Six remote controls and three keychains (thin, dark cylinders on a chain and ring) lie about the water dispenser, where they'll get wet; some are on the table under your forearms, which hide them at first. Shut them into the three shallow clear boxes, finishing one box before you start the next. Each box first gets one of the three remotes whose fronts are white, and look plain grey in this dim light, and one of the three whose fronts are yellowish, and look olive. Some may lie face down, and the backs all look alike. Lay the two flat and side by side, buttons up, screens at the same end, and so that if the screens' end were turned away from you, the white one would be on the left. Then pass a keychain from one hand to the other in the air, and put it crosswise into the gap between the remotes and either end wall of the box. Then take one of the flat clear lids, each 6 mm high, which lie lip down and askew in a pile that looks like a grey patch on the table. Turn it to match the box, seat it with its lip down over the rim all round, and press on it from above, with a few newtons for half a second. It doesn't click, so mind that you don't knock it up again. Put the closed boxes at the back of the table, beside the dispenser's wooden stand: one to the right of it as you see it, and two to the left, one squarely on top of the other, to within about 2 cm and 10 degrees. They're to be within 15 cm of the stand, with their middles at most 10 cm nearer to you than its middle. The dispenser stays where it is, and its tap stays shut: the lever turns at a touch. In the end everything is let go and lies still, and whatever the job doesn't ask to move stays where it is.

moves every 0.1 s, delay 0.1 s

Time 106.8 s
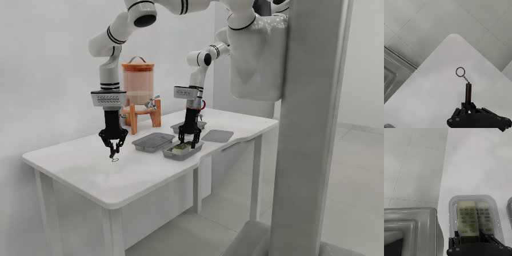C516 R495598519486597478415500553043e538502578 L437588477500600499400500493012e469479445

R503499498500500500514
Re496494501
Re496494500
R499499500500500500493
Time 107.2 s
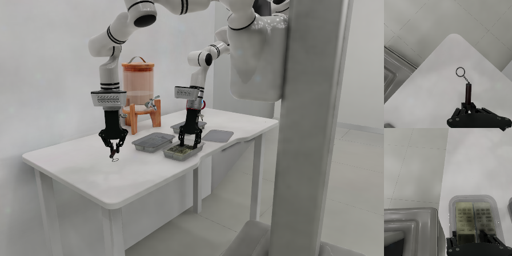C516 R496598519486597478415500553055e538501578 L437588477500600499400500493012e469479445

R499500500500500500492
R499500500500500500494
hold
hold
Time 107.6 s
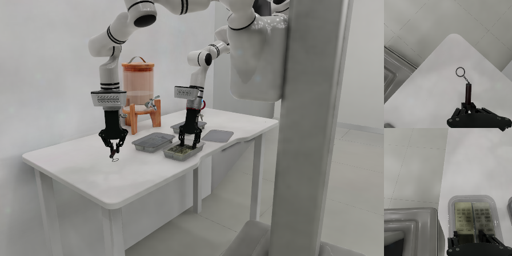C516 R496598519486597478415500553047e537500579 L437588477500600499400500493012e469479444

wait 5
R500488500 L507499507504505501490
R500477500 L514498515506511501490
R500468511497508497483 L524496524509518502490
R501464522494516494483 L529495534513524503490
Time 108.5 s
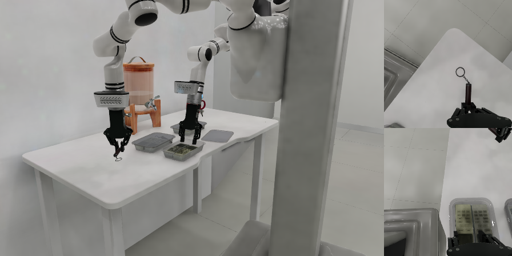C516 R497589519487596476418504557041e538497583 L443587484499600508400498509012e471478440

R501471536490526490489e512486544 L538494540516530503490
R503480543487532487500e523493548 L542493545517532505490
R502483550486535486500 L545493547518532506490
R504483549485536486500 L546493548519533507490
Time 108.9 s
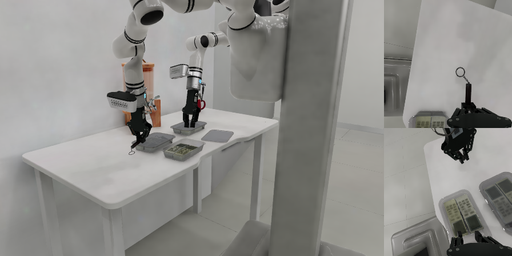C516 R497579533491592463451528582031e544494599 L459584502502595532416484552012e474480434

R505484548486536485500 L547493549519531509490
R505484547486536485500 L548493551519530510490
R504487541488531488500 L549493551520531512490
R505490537490526489500 L548492551521530513490
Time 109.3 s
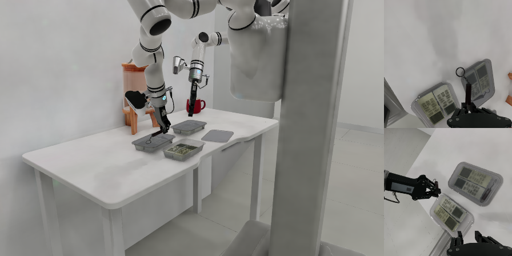C516 R498572550487585449502551586031e557495611 L478581523508583555454454576012e478486432

R504492526492519492500 L549492550521528513490
R503495521494515494500 L548492551522527514490
R503498511497508497500 L543492546520523513490
R502501506 L536492542518519512490
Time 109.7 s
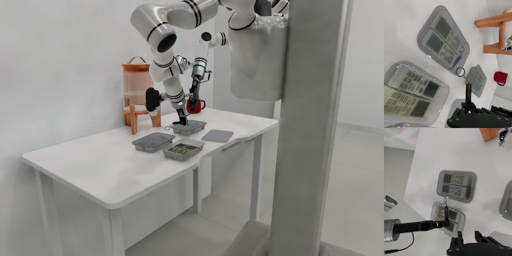C516 R499569558483582445524558578031e565495616 L497578543518566573498426568012e478494438

L527494532514515509490
L519495524510511506490
L507495514506506504490e501507507
L500495507503503502490e512514489
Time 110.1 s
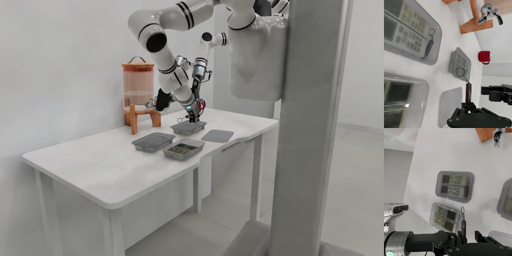C516 R499569558483582445524558578031e566495616 L506576553525557579514418555012e474496447

L497501500501502503490e514515484
L497504498500501504490e512512487
L498501500501502504490e510510490
Le507507493
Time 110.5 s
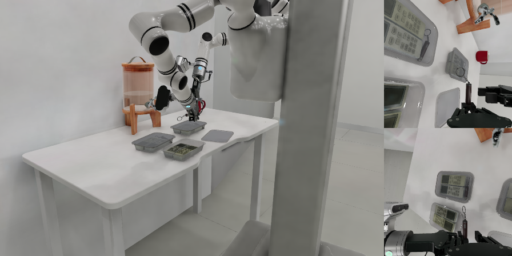C516 R500569558483582445524558578031e566495616 L505577552524557578514418556012e475497446

L501499501501502502490e506506495
Le506506495
Le505505496
Le504504496
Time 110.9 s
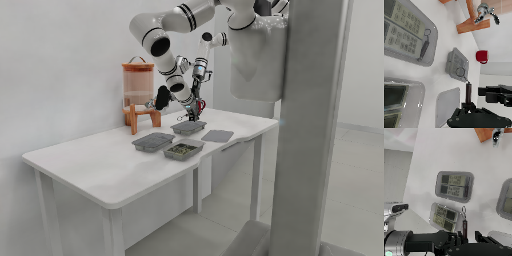C516 R500569558483582445524558578031e566495616 L506577552524557578515418555012e475498446

Le504504497
hold
hold
hold
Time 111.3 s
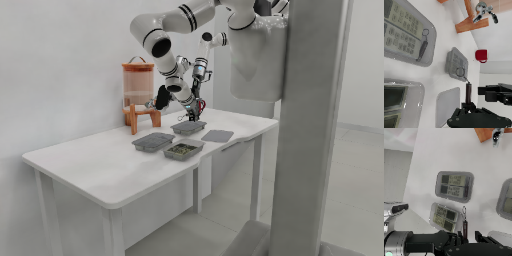C516 R500569558483582445524558578031e566495616 L506577553524557578517418555012e476498445

hold
hold
hold
hold
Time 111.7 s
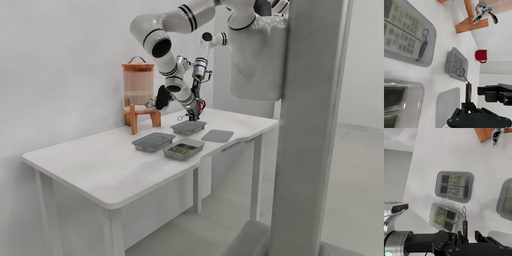C516 R500569558483582445524558578031e566495616 L506577553524557578517418555012e476498445

hold
hold
R500507495500501498500
R501515490499502496500
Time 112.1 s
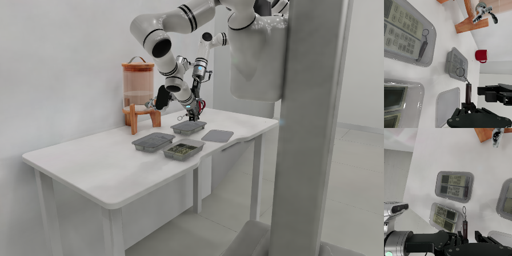C516 R499570558483582446526557578031e565496616 L506577553524557578517418555012e476498445

R501516487499501497500
R499513488
R498512489
R498512490
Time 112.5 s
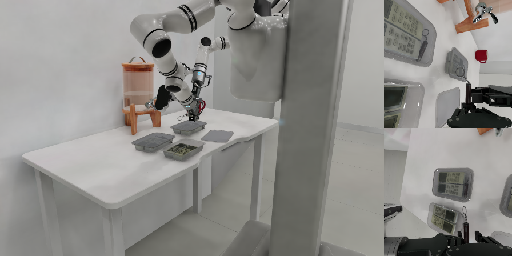C516 R499576554484582445528557577031e563498613 L506577553524557578517418555012e476498445

R499507493499500499469
R500503496499500499469
R500500498500500500482
R500501500501499500490
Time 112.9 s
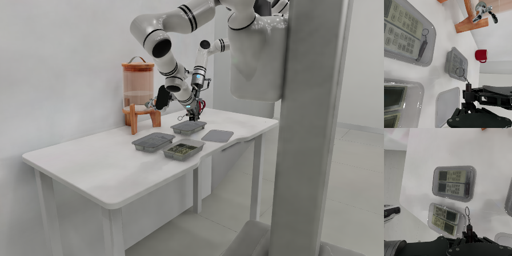C516 R499578552484582445529557577011e563500612 L506576553524557578517418554012e476498445

R501501500500499500490
R501501500500500500490
hold
hold
